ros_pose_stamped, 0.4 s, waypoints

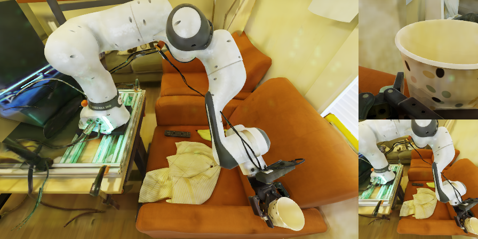R 642 -384 221, 35 -85 -39, -90 -43 11, 87. Camera 317 -475 826, -3 68 -73, 100 1 -3
pose: {position: {x: 0.6422, y: -0.3844, z: 0.2214}, orientation: {x: 0.721, y: -0.420, z: 0.440, w: 0.334}}
gripper: {position: 0.0874}

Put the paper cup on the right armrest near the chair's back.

pose: {position: {x: 0.6163, y: -0.3308, z: 0.2305}, orientation: {x: 0.721, y: -0.420, z: 0.440, w: 0.334}}
gripper: {position: 0.0877}
